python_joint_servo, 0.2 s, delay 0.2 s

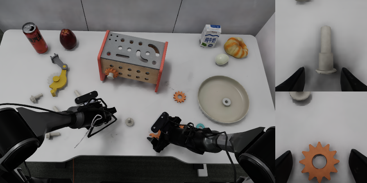R joints 42 101 -23 -25 -17 11, 213 -91 21, 33 47 -82, 82 -57 1, 71. L joints -45 106 -48 30 34 -98, 253 135 21, 23 12 -96, 47 -88 0, 44. Camera -2 -5 851, 41 -1 -91, 3 -100 3
right.servo_j([0.728, 1.762, -0.403, -0.439, -0.301, 0.194])
right.gripper.move(0.071)
left.servo_j([-0.791, 1.851, -0.837, 0.524, 0.600, -1.705])
left.gripper.move(0.044)

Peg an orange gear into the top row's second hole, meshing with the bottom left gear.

right.servo_j([0.730, 1.782, -0.409, -0.441, -0.302, 0.199])
left.servo_j([-0.781, 1.873, -0.858, 0.513, 0.597, -1.691])
